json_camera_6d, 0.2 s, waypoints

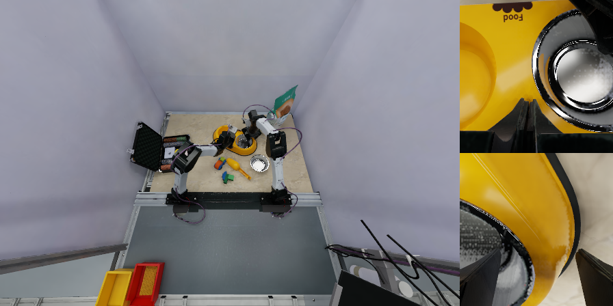R 173 -112 1123, -13 29 95, 87 -42 25, 70. L 26 -99 1075, 49 -45 74, 84 48 -27, 0. Camera 959, 0 -48 -88
{"right": {"position": [0.173, -0.112, 1.123], "rotation": [-0.474, -0.858, 0.197, 0.871, -0.423, 0.252], "gripper": 0.070}, "left": {"position": [0.026, -0.099, 1.075], "rotation": [0.234, -0.754, -0.613, 0.837, 0.477, -0.267], "gripper": 0.000}}

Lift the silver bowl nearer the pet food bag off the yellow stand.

{"right": {"position": [0.172, -0.114, 1.120], "rotation": [-0.468, -0.864, 0.187, 0.873, -0.419, 0.250], "gripper": 0.070}, "left": {"position": [0.018, -0.077, 1.093], "rotation": [0.293, -0.787, -0.544, 0.834, 0.488, -0.258], "gripper": 0.000}}
